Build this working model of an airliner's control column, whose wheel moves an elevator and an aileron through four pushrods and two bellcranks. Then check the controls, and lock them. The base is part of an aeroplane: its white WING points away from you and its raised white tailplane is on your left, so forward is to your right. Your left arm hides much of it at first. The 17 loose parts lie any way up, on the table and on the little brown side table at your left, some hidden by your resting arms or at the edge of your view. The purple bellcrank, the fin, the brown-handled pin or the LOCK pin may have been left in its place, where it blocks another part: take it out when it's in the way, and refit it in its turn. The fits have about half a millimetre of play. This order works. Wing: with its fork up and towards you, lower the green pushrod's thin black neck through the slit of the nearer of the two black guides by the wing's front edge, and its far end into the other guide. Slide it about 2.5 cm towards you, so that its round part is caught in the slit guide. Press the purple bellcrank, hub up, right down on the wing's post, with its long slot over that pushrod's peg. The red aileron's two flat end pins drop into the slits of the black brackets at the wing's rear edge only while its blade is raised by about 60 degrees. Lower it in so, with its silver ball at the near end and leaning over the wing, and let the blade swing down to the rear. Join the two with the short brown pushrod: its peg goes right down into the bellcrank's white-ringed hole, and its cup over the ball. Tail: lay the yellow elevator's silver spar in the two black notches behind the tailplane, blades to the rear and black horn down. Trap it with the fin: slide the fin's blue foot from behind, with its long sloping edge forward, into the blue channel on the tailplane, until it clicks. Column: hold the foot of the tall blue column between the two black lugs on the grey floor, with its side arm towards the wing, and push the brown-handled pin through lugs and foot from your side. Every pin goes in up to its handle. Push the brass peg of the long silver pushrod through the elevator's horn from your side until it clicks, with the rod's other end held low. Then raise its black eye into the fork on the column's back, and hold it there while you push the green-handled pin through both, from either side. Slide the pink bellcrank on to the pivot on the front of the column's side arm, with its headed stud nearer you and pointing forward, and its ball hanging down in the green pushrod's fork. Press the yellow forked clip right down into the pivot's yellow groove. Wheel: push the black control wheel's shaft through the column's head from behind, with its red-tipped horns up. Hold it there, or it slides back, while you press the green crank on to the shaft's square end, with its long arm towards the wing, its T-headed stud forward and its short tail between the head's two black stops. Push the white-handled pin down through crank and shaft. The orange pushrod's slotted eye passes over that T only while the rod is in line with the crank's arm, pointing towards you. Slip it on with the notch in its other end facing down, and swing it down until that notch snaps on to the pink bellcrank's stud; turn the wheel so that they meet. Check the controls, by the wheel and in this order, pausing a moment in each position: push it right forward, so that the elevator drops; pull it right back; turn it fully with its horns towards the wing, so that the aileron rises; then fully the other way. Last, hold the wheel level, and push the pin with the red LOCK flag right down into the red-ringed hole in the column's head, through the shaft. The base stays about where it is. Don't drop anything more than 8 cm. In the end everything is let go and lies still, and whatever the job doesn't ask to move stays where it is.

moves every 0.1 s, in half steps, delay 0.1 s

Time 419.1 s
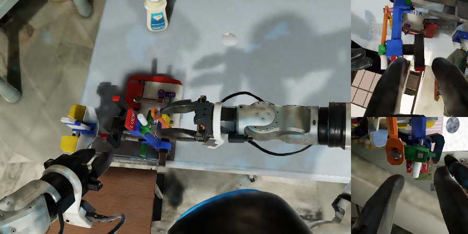C568 R494618294403525507492497400040e576586277 L469621284531572562406531511025e440580212

hold
hold
hold
hold
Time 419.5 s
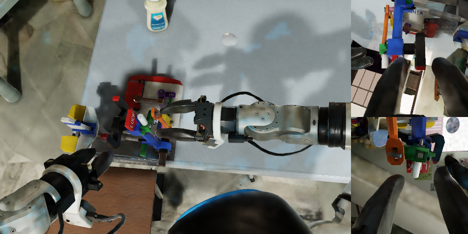C568 R494618294403525507492497400040e576586277 L470621284531572562406532511025e440580212

hold
hold
hold
hold
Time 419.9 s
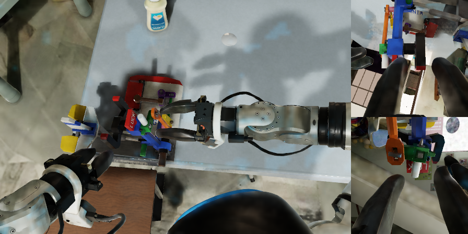C568 R494618294403525507492497400040e576586277 L470621284531572562406532510025e440580212

hold
hold
hold
hold
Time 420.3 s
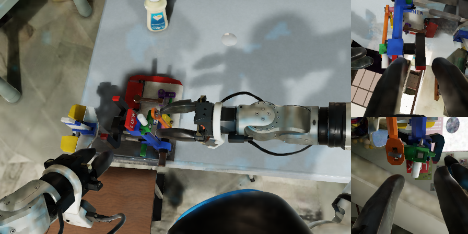C568 R494618294403525507492497400040e576586277 L470621284531572562406532510025e440580212

hold
